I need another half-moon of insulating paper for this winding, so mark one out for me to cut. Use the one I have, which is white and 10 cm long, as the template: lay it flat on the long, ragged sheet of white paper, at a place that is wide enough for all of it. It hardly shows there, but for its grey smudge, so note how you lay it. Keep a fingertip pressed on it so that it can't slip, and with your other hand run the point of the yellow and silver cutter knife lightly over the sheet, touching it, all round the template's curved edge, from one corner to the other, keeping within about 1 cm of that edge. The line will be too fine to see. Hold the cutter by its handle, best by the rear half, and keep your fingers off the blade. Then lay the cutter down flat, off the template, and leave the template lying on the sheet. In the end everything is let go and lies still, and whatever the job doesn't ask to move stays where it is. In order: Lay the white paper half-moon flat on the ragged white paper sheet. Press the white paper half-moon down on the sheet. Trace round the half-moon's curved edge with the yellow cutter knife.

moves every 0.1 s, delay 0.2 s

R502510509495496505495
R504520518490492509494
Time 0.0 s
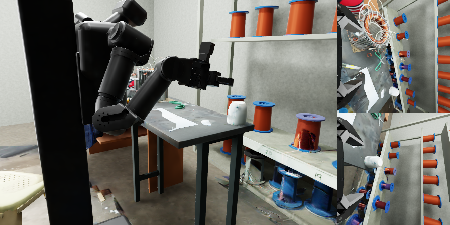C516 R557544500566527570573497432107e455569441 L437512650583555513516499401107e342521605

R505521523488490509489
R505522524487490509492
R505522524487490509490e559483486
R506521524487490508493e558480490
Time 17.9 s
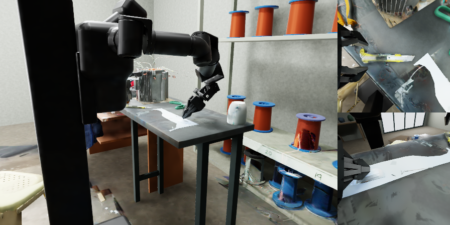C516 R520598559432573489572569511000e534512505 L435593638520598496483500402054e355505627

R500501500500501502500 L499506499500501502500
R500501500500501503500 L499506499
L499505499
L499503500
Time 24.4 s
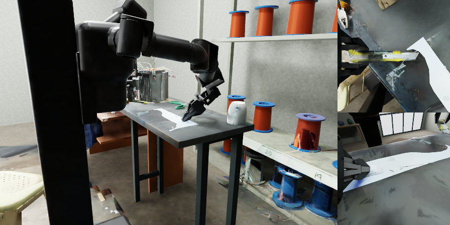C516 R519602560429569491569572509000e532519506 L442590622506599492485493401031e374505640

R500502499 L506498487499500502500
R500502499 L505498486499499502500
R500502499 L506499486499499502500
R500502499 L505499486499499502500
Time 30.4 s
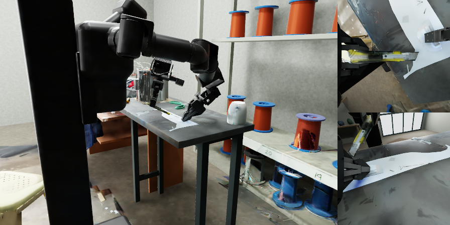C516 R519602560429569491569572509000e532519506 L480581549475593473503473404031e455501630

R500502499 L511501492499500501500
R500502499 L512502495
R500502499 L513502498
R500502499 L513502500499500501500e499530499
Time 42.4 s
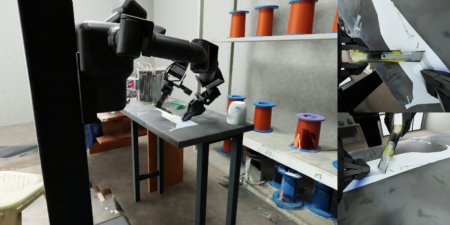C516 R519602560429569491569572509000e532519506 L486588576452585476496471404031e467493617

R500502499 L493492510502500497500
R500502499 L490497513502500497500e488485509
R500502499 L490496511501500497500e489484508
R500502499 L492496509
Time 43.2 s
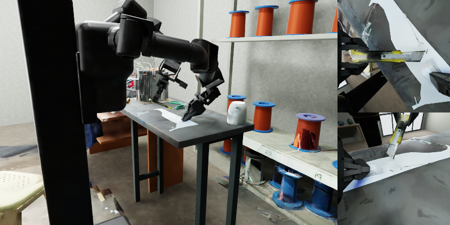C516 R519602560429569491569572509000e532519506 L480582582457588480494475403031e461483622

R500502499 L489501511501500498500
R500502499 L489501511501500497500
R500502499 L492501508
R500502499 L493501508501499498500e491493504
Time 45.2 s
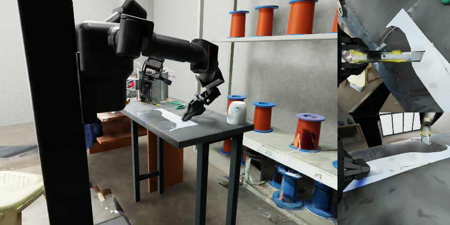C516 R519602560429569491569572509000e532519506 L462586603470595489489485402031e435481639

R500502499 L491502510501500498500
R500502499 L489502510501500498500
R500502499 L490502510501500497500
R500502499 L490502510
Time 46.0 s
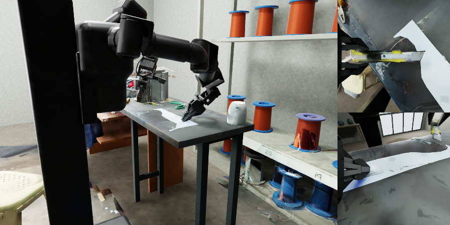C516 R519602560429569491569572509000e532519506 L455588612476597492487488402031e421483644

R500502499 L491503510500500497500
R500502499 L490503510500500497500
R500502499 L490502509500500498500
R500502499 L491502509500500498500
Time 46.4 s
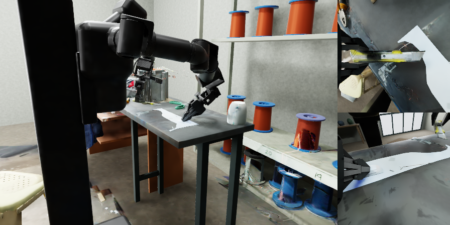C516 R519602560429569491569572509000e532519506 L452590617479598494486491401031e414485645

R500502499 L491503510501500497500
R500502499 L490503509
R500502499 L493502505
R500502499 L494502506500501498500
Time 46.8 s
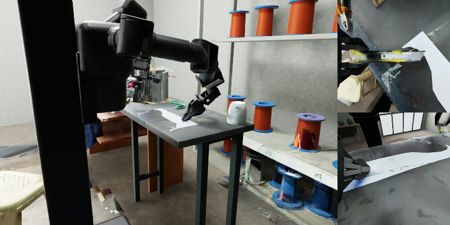C516 R519602560429569491569572509000e532519506 L448591622482598495485493401031e406488646

R500502499 L492503509501501497500
R500502499 L491503509
R500502499 L492503509500500497500e482504498
R500502499 L492503509500501497500
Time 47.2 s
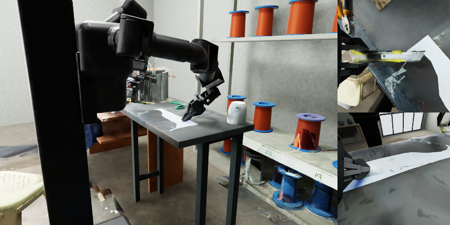C516 R519602560429569491569572509000e532519506 L445592625485599497484494401031e400491646

R500502499 L492502509501500497500
R500502499 L494502507
R500502499 L494504506500500498500
R500502499 L493505507500501497500
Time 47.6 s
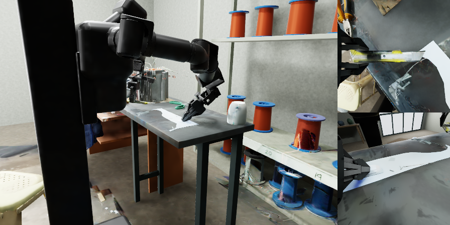C516 R519602560429569491569572509000e532519506 L442593630488599498483496401031e392493646

R500502499 L493505507
R500502499 L494504506500500498500e484508496
R500502499 L495504506501500498500
R500502499 L495503504500500498500
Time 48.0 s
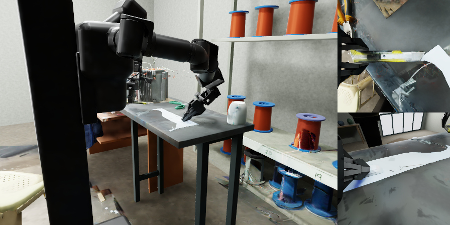C516 R519602560429569491569572509000e532519506 L439595634490600499482497402031e386497644

R500502499 L496503504500500498500
R500502499 L497502502
R500502499 L499504499
R500502499 L500506499500501499500
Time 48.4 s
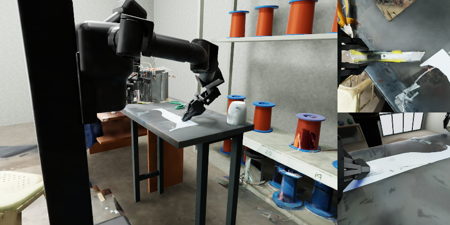C516 R519602560429569491569572509000e532519506 L438596636492600500482499402031e382500643

R500502499 L499507499
R500502499 L499506497
R500502499 L499506497499500499500
R500502499 L499506499
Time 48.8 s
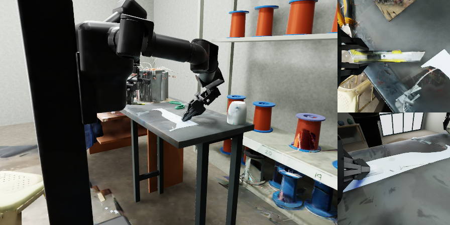C516 R519602560429569491569572509000e532519506 L437598637493600501482499402031e381502643

R500502499 L500506498
R500502499 L500506498
R500502499 L499506499500500499500
R500502499 L499506499
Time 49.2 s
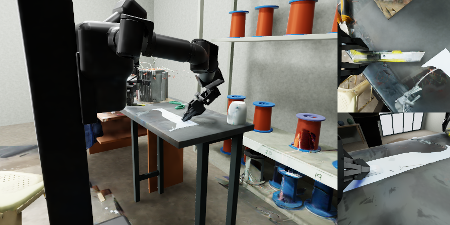C516 R519602560429569491569572509000e532519506 L437600637494600500482499402031e380502643

R500502499 L499506497e500498500
R500502499 L500504498
R500502499 L502502501
R500502499 L502503501
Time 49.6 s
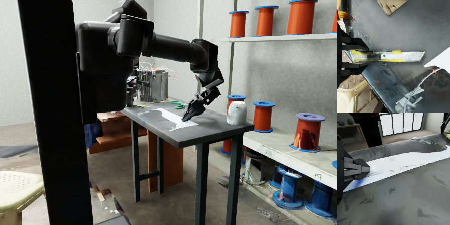C516 R519602560429569491569572509000e532519506 L436603636495600500482499402031e380503642

R500502499 L500504499
R500502499 L499502499
R500502499
R500502499
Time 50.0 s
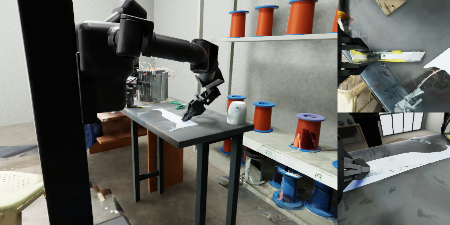C516 R519602560429569491569572509000e532519506 L437603637495600500481499402031e381502643

R500502499
R500502499
R500502499
R500502499
R500502499
R500502499 L501500500500500500521
L501499500500500500521
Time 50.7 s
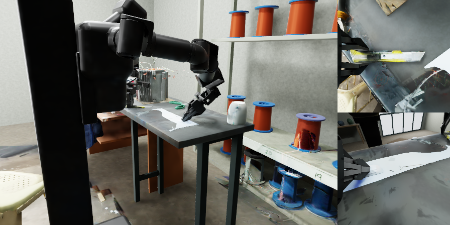C516 R519602560429569491569572509000e532519506 L437603637495600500482499402031e381502643

R500496499 L500494500501500500516
R500490499 L499489500
R501474498500500499532 L502473500500500498500
R503459498501500498532 L504460500499500496500
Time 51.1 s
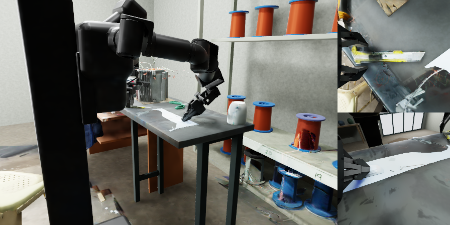C516 R519601559429570490569572509000e533518505 L436602637494600501481500402050e380503642

R509448494502500494540 L509450501499500490524
R514444490503500490540 L509445502499500487524
R517442486503500488540e512463469 L498440500498500487540e458483475
R517442485503500487540 L493431500497500485536e450483467
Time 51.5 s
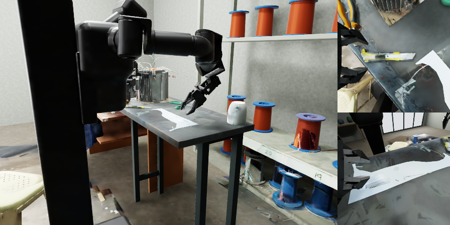C516 R521586556434574490574567509042e537509499 L439588637501600499481500402064e372508638

R510464492503500492540 L492445503499500488526e459484472
R503485499502500497530 L491463504501500493511e473487481
R499499499500500500517 L492487502
R499499500500500501506 L497500499
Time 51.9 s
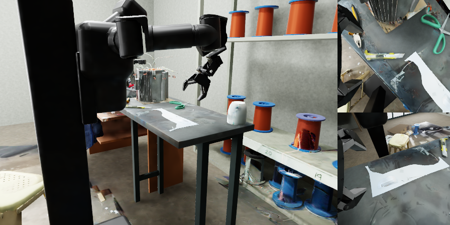C516 R527570552445583493582556511096e540498490 L439571636516599496481499402106e361506632

hold
hold
hold
hold
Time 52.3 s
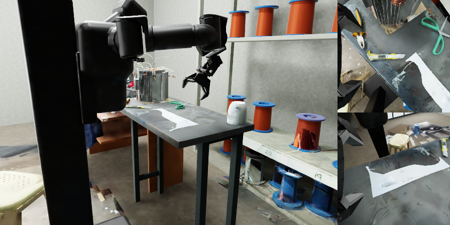C516 R526569552445583493582556511106e540497490 L437570637516599496481499402107e359504630

hold
hold
hold
hold
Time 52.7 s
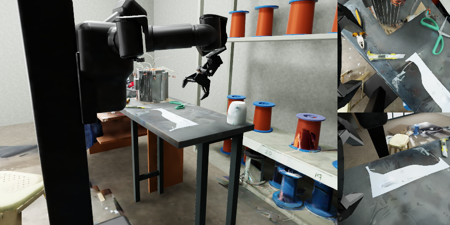C516 R526569552444583493582556511106e540497490 L438570637516599496481499402107e359504630

hold
hold
hold
hold
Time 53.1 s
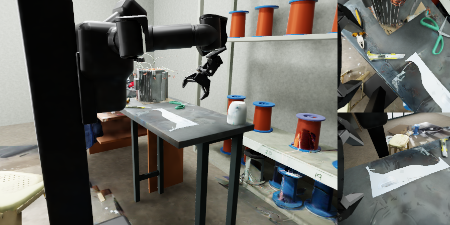C516 R526569552444583493582556511106e540497490 L438570637516599496481499402107e359504630

hold
hold
hold
hold
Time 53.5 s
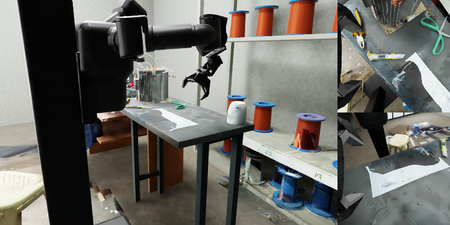C516 R526569552444583493582556511106e540497490 L438570637516599496481499402107e359504630

done
